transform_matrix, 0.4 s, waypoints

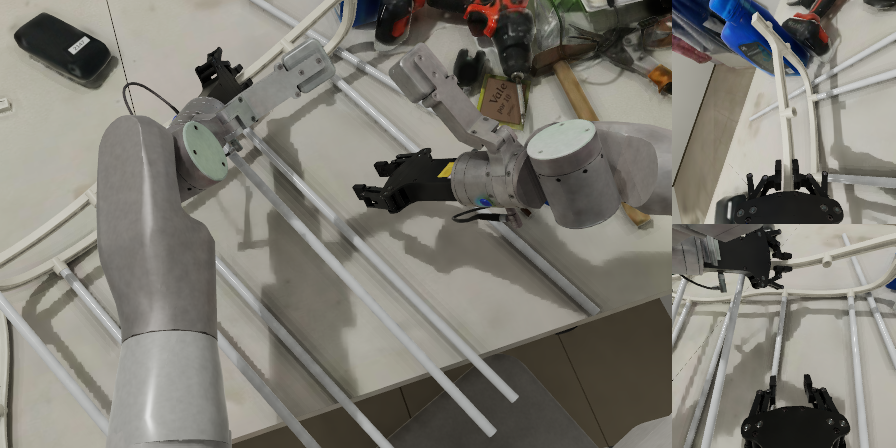R 431 -70 94, 67 28 -68, 20 -96 -20, 37. L 641 -27 108, 54 -61 -58, -76 -6 -65, 14. Camera 191 195 800, 30 -25 -92, -64 -76 0
right matrix: 0.712 0.203 0.672 0.431 0.005 -0.959 0.284 -0.070 0.702 -0.199 -0.684 0.094; gripper: 0.037
left matrix: -0.358 -0.762 0.540 0.641 -0.794 -0.056 -0.606 -0.027 0.492 -0.646 -0.584 0.108; gripper: 0.014

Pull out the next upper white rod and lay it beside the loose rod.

right matrix: 0.812 0.101 0.575 0.309 -0.167 -0.904 0.394 0.003 0.559 -0.416 -0.717 0.131; gripper: 0.038
left matrix: -0.359 -0.760 0.541 0.641 -0.794 -0.057 -0.606 -0.027 0.491 -0.647 -0.583 0.107; gripper: 0.000
